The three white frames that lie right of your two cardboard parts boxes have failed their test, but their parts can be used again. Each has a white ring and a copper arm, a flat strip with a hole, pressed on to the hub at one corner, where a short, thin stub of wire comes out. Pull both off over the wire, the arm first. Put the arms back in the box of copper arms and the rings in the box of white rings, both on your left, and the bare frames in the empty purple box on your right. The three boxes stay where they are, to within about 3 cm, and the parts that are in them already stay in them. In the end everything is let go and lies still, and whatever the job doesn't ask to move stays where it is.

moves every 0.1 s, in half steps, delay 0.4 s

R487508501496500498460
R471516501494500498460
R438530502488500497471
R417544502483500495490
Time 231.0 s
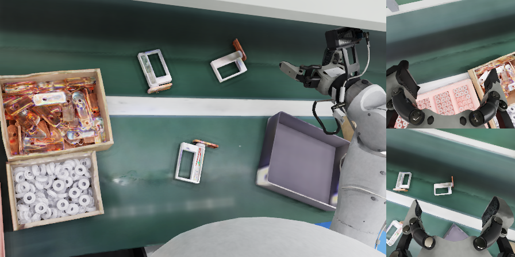C563 R628658347470557576592496540121e637655229 L458661326513562578599498485121e485653213

R396548504478498495500
R390554503476498494500e477502540
R385552505478498495500e475500544
R388556503477498492500
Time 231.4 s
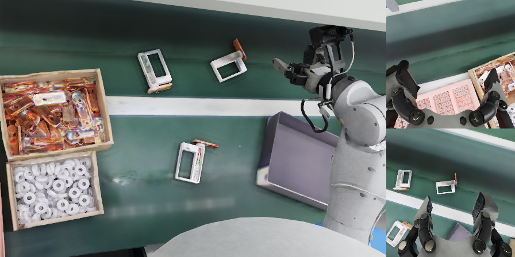C563 R618664347473565571592496538081e634656231 L458661326513562578599498485121e485653213

R387554504477498492500
R386554504478498495500
R386552504478498495500
R386554502477498492500
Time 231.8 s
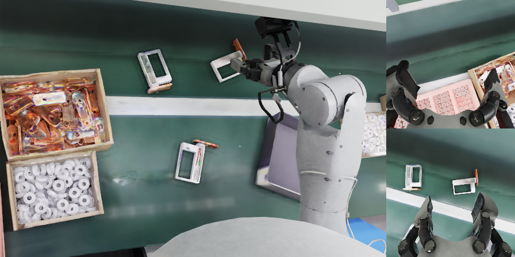C563 R595678348479579557592498538081e625656241 L458661326513562578599498485121e485653213

R392548504479500493500
R399546503479500493500
R425532503484498496500e460478544
R449518502490498498500e476482531
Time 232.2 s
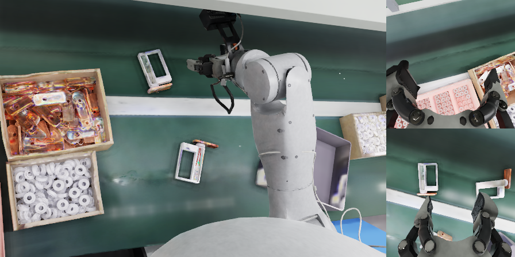C563 R577689348483588545593499538081e615655249 L458661326513562578599498485121e485653213

R479508504
R488500502
hold
hold
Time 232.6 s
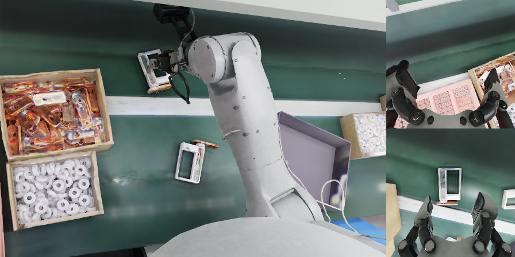C563 R562696349486593535593500538081e606651257 L458661326513562578599498485121e485653213

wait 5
R499508502
R498516506
R496532509
R494542515
R494548515
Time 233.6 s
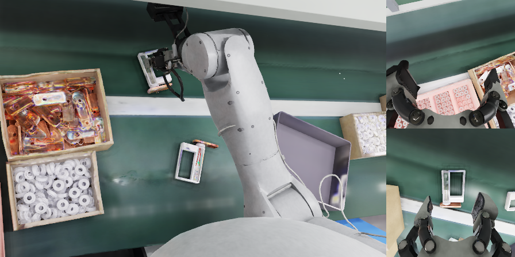C563 R560697349486593534592500538081e605650259 L458661326513562578599498485121e485653213

R494546515
R495538511
R496528509
R497516507
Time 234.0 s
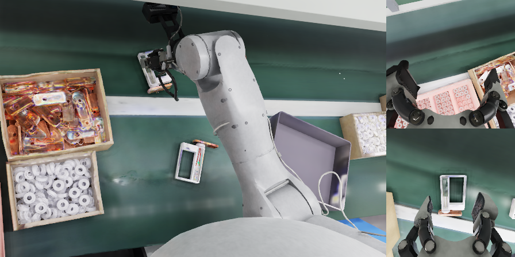C563 R559704352486593535592499538081e604649260 L458661326513562578599498485121e485653213

R498508504
R497504501499500502460
R498502499499500502460
R500500500500500500460
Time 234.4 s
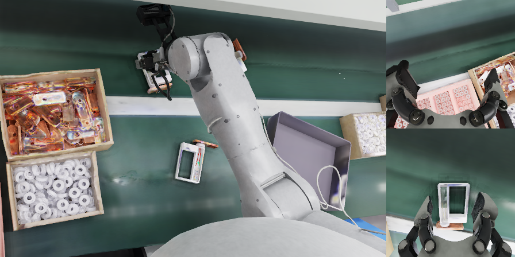C563 R558711354486593534592499538081e602648262 L458661326513562578599498485121e485653213

R500500500500500500460
R500500500500500500460
R500500500500500500460
hold
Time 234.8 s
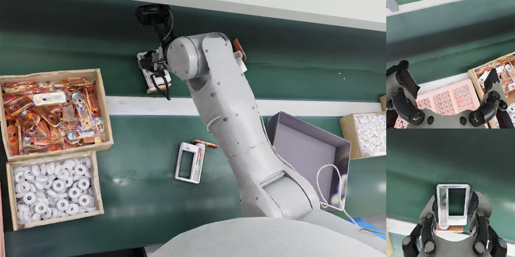C563 R558711354486593534592500538062e602648262 L458661326513562578599498485121e485653213

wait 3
R500490500 L513500499496502500460
R500478500 L529502499490506498460
R503458499500506504490 L559500499482512497460
R508444497499512508490 L579500499476514496460e457492519
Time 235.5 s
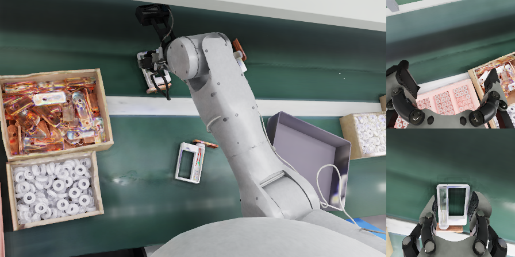C563 R558711354486593534592500538062e602648262 L458661326513562578599498485121e485653214

R514442493495526522490 L598496500473518497468e449488524
R520444489490540533490 L601502497471520501483
R528452486485550541490 L607498500480518500495
R526456485484556548490 L601504497483518504500e420468525
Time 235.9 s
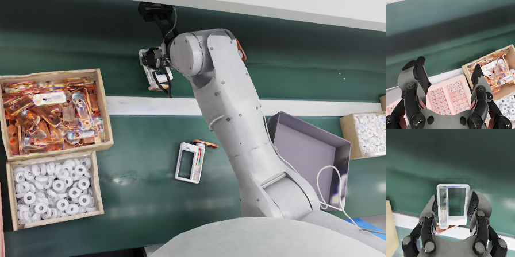C563 R558703354485593534594502535062e602649261 L469662325520571568598492480063e482652217

R529464484480558548490 L604504494489518506500e442474530
R528470481475556548490e504510476 L600504495492516508500
R529474484473554547490e512510481 L606502497500514504500
R535482484472552545490 L603502498507514503500
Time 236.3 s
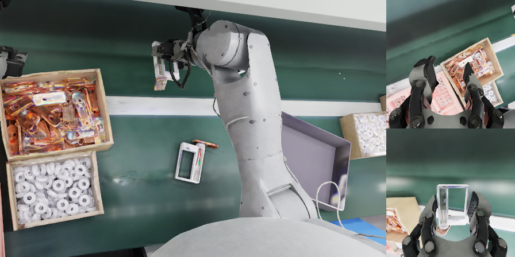C563 R563692352471590533595531499062e602651257 L490663324527581552595487470046e471649222

R532488485471550542490 L608502496513512499500e498498510
R526490485469546541490 L608502496516512498500e492496508
R517492490478532532490e504504491 L603506494522512500500
R511496494487522521490e512506492 L607502493527512494500
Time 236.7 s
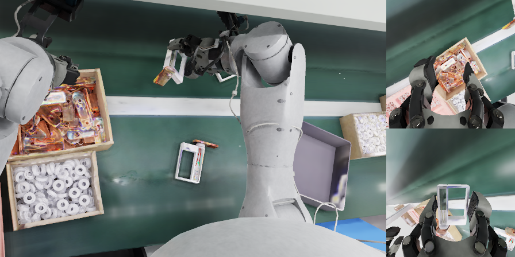C563 R569687348454583532570556456062e601652252 L511664324529583549592491461046e467647227

R510502496493510506490 L609506490528512490500
R507502499 L603508492531510489500
L594512499524508490500
L582516507517506492500
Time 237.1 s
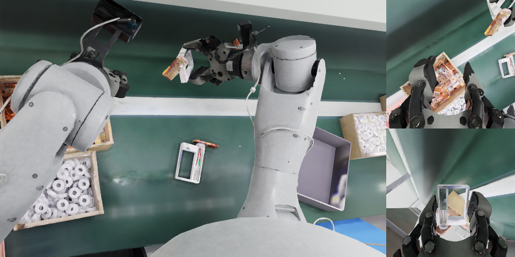C563 R572685346443576532542560432062e600653250 L532664324534573560589496454046e470648226

L568512520509504495500
L554514525
Re516504498 L537504526
Re518504499 L525502517
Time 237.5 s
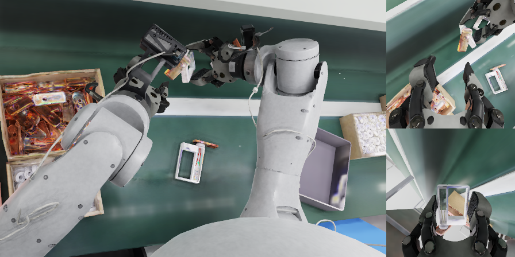C563 R573685346443576532541560431062e601653249 L551665325542557571586500449046e476651222

R503504499 L511500509
L504500502
hold
hold
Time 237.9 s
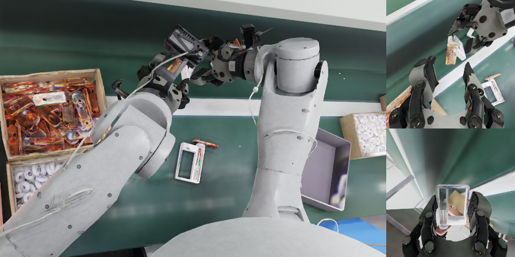C563 R573685346443576532541559431062e602653250 L559667329543557570585499448046e482652226

hold
hold
hold
hold
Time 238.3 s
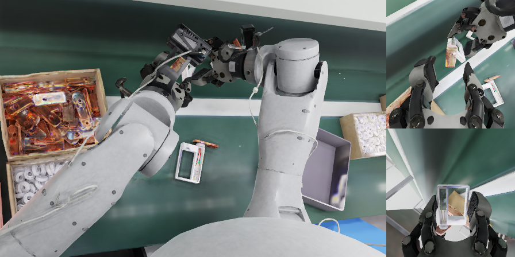C563 R573685346443576532541559431062e603654249 L560667330543557570585499448046e483652227

hold
L504504506501500503500
L506510511503502503500
L514516519504504506500
L518524525503506508500
L520520526503506503500
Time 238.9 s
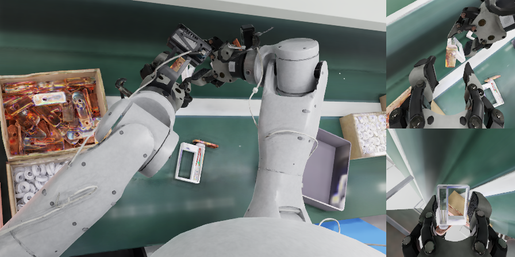C563 R573685346443576532541559431062e603654249 L560667330543557570585500448046e483652227

L514516523503502503500
L511510515
L509504508
L502500505501500498460
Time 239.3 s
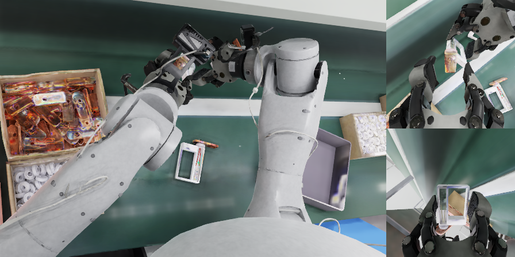C563 R573685346443576532541559431062e603654249 L563671334543556570584505445046e485651230

L501500503501500498460
L500500500498500499467
L500502500497500501478
L500500500500500500478
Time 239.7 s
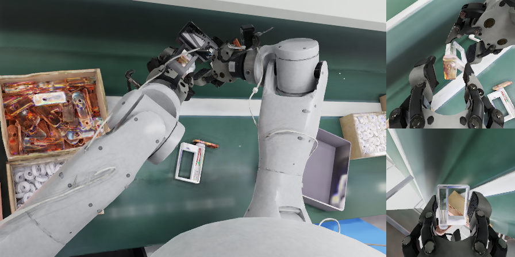C563 R573685346443576532541559431062e603654249 L564673336543556571583506445033e486651232

L500500500500502500478
L499498497
L498496495
L491488485
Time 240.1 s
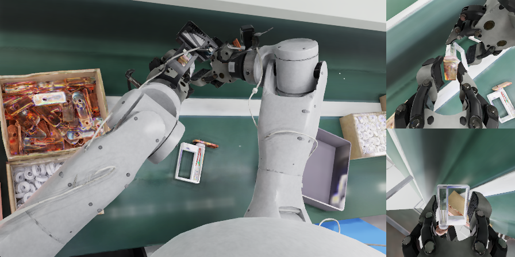C563 R573686346443576531541559431062e603654249 L564673336543556571583505445023e486651232

L486482477
L486482477
L487482479
L492490488
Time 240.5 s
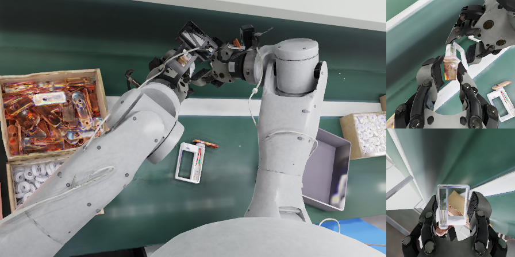C563 R573686346443576531541559431062e603654249 L563672335543557570583505445023e485651231

L497496497
hold
hold
hold
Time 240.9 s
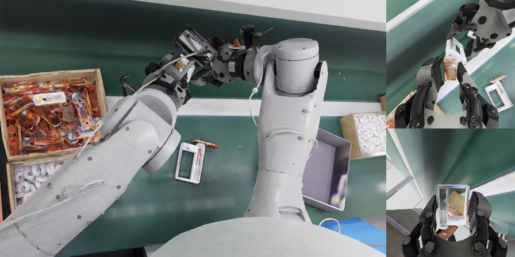C563 R573685346443576532541559431062e603654249 L561669331543557570583505444023e483651229

L485502494497498503490
L471506488492498503490
L442510478483500508490
L417516469477500512490
L401516467475500513490
L395522462471500516490
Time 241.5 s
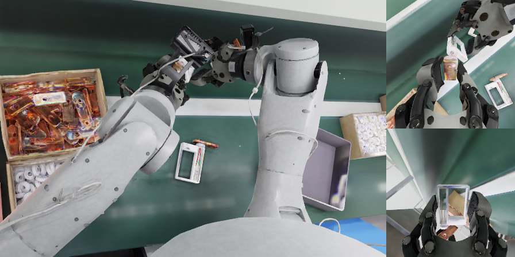C563 R573685346443576532541559431062e603654249 L558669330542559569583505445023e480651228

L392528463473498517490
L396534464474498515490
L398542463474498515490
L400546464474500515490
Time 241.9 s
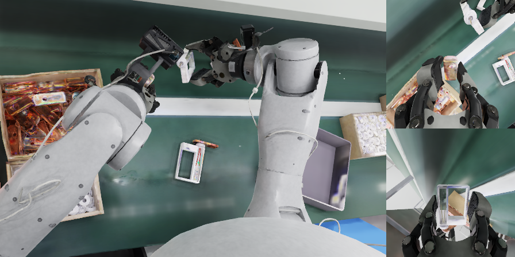C563 R573685346443576532541559431062e603654249 L539674322536576555583502444023e471649226

L415554470480500511490
L427558478485498509490e452474484
L454558480491498505490e460476487
L468552489
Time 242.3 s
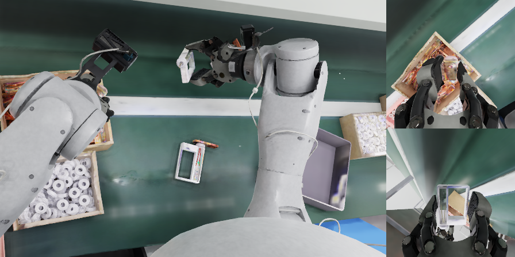C563 R573685346443576532541559431062e603654249 L519682314527588538582500443023e462645224

L489536491497500501520
L493522495497500501520
L500508500500502500516
L501504498e493494501
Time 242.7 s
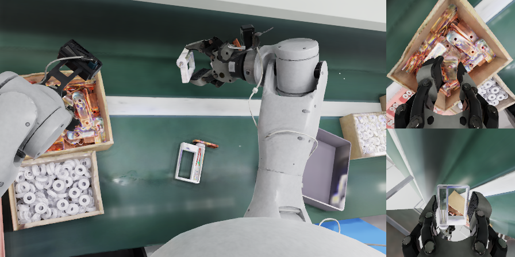C563 R573685346443576532541559431062e603654249 L509693311523591534583499444023e455641221

hold
hold
hold
hold
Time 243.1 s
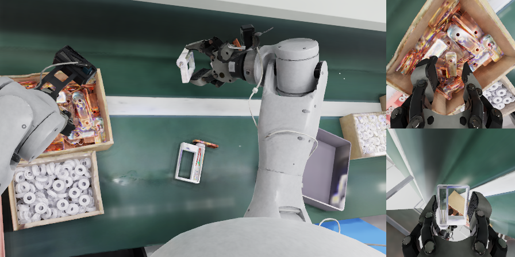C563 R573685346443576532541559431062e603654249 L508696310523592533583499444041e455641220

L505484504
L507468503
L529442512505494493500
L550426521509488489500
L583426531516478477500e524514519
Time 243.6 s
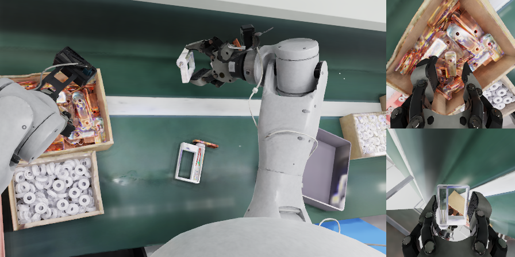C563 R573685346443576532541559431062e603654249 L508695310523592532583499444041e454641221

L601434538520470469500e538522512
L613446537519472465500
L621448538520470458500
L620458534519470456500
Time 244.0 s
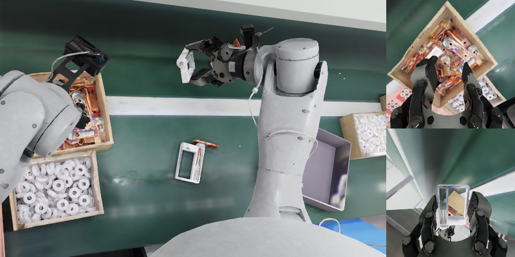C563 R573685346443576532541559431062e603654249 L517682314527587541588494454041e459643223

L622464534517472455500
L606480532511478463500
L592488530508484471500
L558498522503492484500
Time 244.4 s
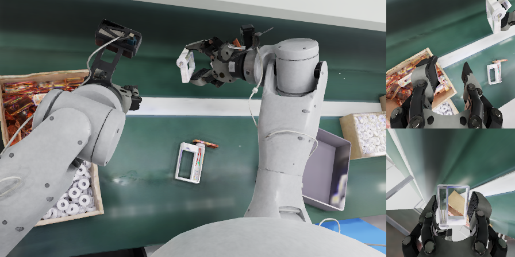C563 R573685346443576532541559431062e603654249 L541670323538569561592474472041e472649223

L534506512499498493500
L512504507e520502500
L506502501e512502497
hold
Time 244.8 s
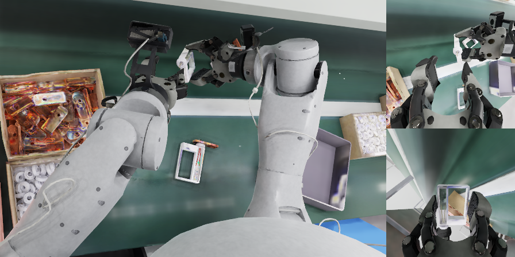C563 R573685346443576532541559431062e603654249 L559667330543556570588456481041e487653222

hold
hold
hold
hold
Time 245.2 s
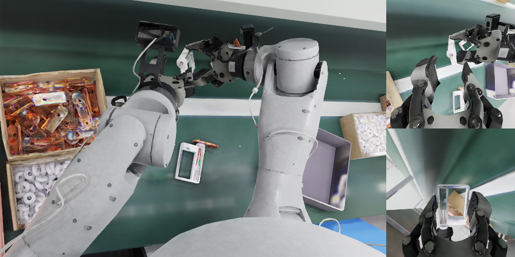C563 R573685346443576532541559431062e603654249 L560667331544556571587455481041e491653222

L504504506
L508508512
L515514521502502501500
L521520528
L519520528
L517516522
L511508515
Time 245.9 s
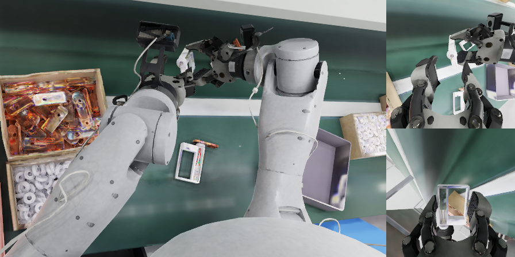C563 R573685346443576532541559431062e603654249 L562669333544556571588456481041e492653223

L507504509
L504500506500502500460
L501498503500502500460
L499498502500500500472
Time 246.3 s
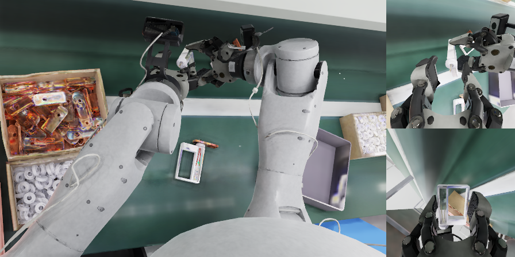C563 R573685346443576532541559431062e603654249 L565673337544556570588456481041e495653227

L499498502500500500480
L499498502500500500480
L499498502500500500480
L498496499
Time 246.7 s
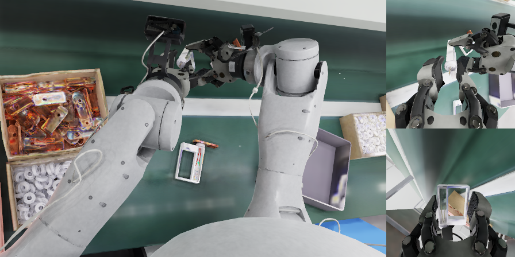C563 R573685346443576532541559431062e603654249 L565673338544556570588456480020e495653227

L496494494
L491486485
L485480479
L486482477
L488486477
L493492486
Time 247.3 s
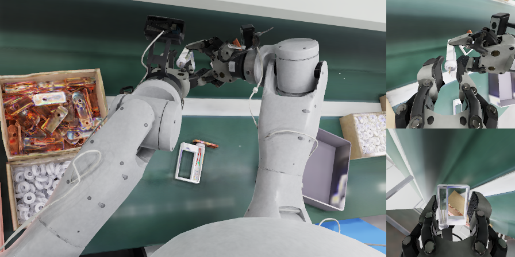C563 R573685346443576532541560431062e603654249 L564672336544556570587456480020e494653227

L498498495
hold
hold
hold
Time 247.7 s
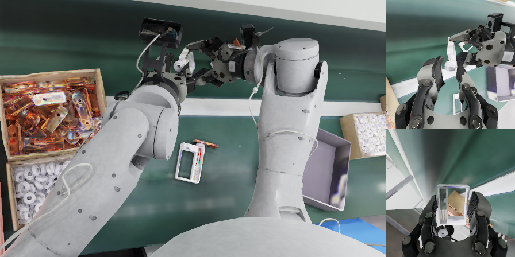C563 R573685346443576532541560431062e603654249 L562669333544556570587456480020e492653224

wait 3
R517498490504496495490 L488504486498502506490
R534498482507492490490 L477506473495506511490
R569496466513484479490 L453510447492512518490
R596492454519476471490 L435514429489516526490
R620498442520472463490 L420516418487518531490
R624500438521472461490 L417516413484520532490
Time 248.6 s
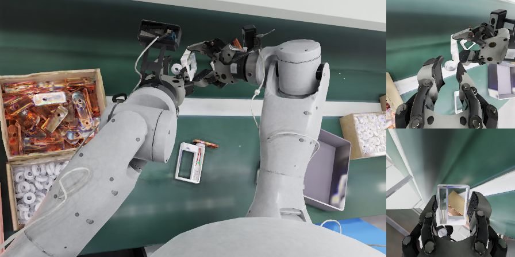C563 R576685344445577532545560433062e609655247 L560670330543559568589459479020e488653223

R624502438519470460490 L416520412484520532490
R622502437516470461490e618470433 L415524414485522531490
R624506438515470461490e615458429 L416530412483524530490
R625510436513470460490 L417536413482524527490
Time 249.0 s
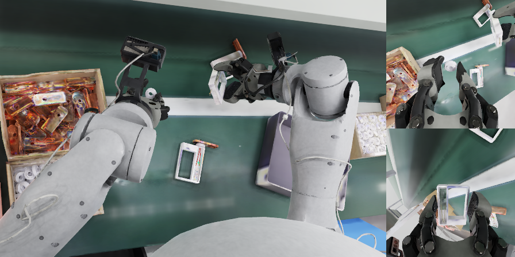C563 R600684332458584535572554456062e632655236 L542674310536577553593478470020e471649218

R622512437513470460490 L419538415480522526490
R621512436510470461490e583430418 L417540415480522526490e422438480
R619516433507470462490e582418420 L427546426485520520490e428436480
R624520433505468458490 L437556434489516517490
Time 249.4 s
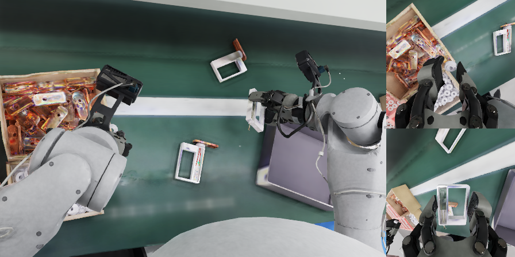C563 R621684322472589537590538477062e650648224 L528680294528588539590491457020e457642214

R606532439501472466490 L459558452492508509490
R594542447502476470490 L474556469496504505490
R565562458500486480490 L487540486497500503516
R539578469499496491490 L493524491497500501516e491492505
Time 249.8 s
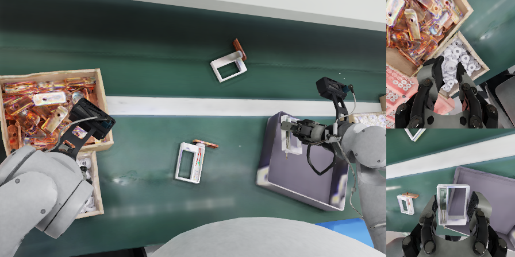C563 R645687310488591540599512501062e662637208 L513689279518595526584499445020e445632209

R517576481 L500510500500500500513e490490509
R505568487 L497504501
R500542496497500501514
R496522498497500501513
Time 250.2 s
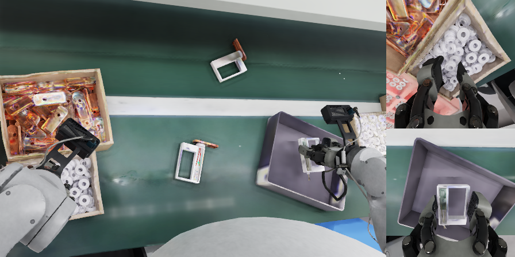C563 R660698303498591542599496513062e665631199 L510698275517596523583499444032e442629206

R497506503500498500511
hold
hold
hold
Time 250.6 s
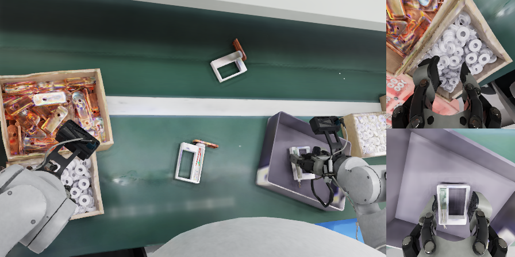C563 R661707301498592540599497513071e664632199 L509698275516596523583499444035e441628207

hold
R500486500500500500506 L503488503
R500470500500500500506 L504474506
R498440506502502501500 L511452511
R494420508502506501500 L513438514
R473424532506518501500 L513444516e489492530
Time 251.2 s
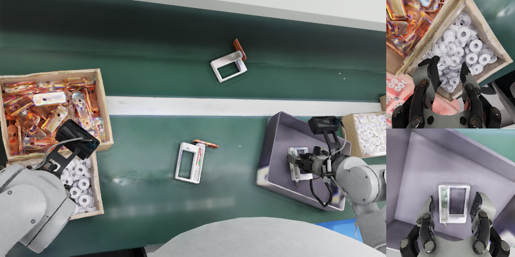C563 R661707301498592540599497514075e664631199 L509698275516596523583499444035e441628207

R453440550512528503500 L510458513e487486531
R423462574515538506500 L502480505
R411480588516548509500 L503492503
R396490597514548513500 L501498498
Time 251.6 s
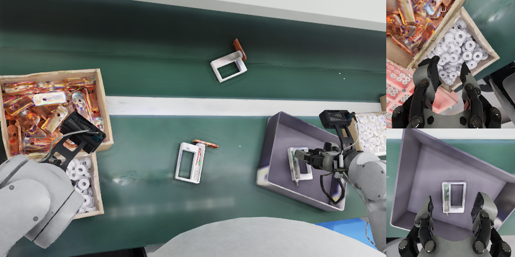C563 R659694304501591541600496506079e664632201 L511688277517596523583499445035e441628210

R396494597513548516500 L501500498e486482513
R396498597507546518500 Le484478517
R396504597503548519500
R397508600499548517500e312560611
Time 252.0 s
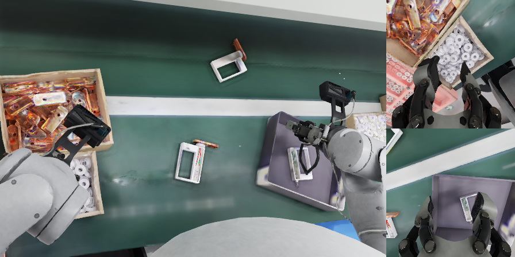C563 R645689319513587547596501471079e657642215 L511685278516596523583500444035e439626214

R388516596496550520500e255538602
R382524584493552521500 Le487480516
R384526579490548519500 Le485478520
R408520559489534515500
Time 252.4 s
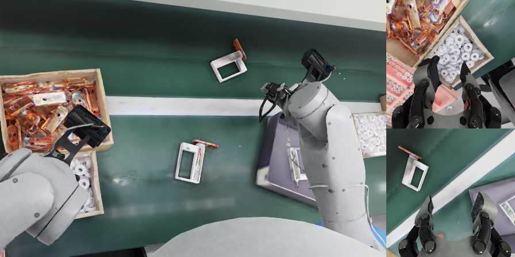C563 R629690338524587543579509439079e635651238 L511685278516596523583500444035e438624216

R422514536491522516500e375422560
R461506516496510509500
R474502504499502506500
R496502500
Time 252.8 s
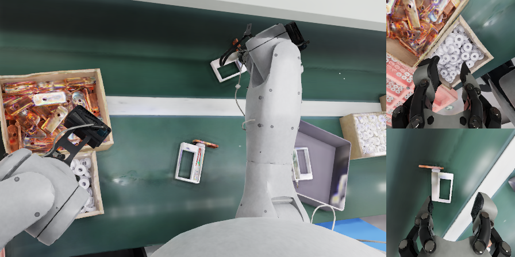C563 R612695354530591530553510416079e596649255 L511685278516596523583500444035e436623217

R496502498
R496502498
hold
hold
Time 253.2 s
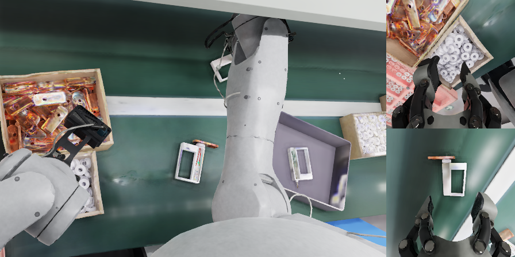C563 R608696356529592527549511413079e584642260 L512685278516596523583499444035e436622218

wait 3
R502508501
R506516502
R515530506
R519540510
R521546511
